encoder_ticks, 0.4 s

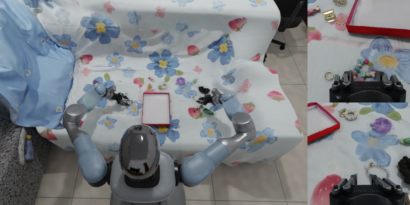R joints 32 37 -103 55 77 1 -43, 623 -388 56, 40 48 -78, 77 -64 0, 29. L joints -21 -56 85 -45 -59 -5 53, 627 174 10, 13 -61 -78, -98 -19 -1, 57. Camera -137 -48 1365, 49 1 -87, 1 -100 0
2415,2465,879,2674,2922,2057,1561,29,1813,1410,3018,1533,1377,1997,2650,57

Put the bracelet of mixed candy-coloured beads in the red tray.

2415,2465,879,2674,2922,2057,1561,31,1813,1409,3019,1536,1377,1998,2655,18
